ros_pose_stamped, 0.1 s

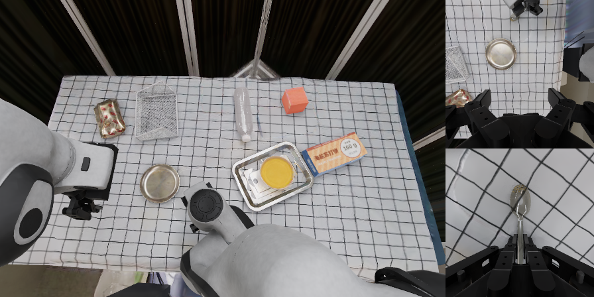R 302 20 20, 0 1 -100, 55 -84 -1, 8. L 336 251 318, 3 1 -100, -100 1 -3, 85. Camera 226 -14 857, 37 1 -93, 4 -100 1
right_pose: {position: {x: 0.3015, y: 0.0203, z: 0.0202}, orientation: {x: -0.959, y: -0.285, z: -0.001, w: 0.004}}
right_gripper: {position: 0.0078}
left_pose: {position: {x: 0.3359, y: 0.2506, z: 0.3178}, orientation: {x: -0.703, y: 0.711, z: -0.006, w: 0.013}}
left_gripper: {position: 0.0849}

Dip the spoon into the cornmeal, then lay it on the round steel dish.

right_pose: {position: {x: 0.3024, y: 0.0200, z: 0.0318}, orientation: {x: -0.959, y: -0.283, z: 0.002, w: 0.003}}
right_gripper: {position: 0.0001}
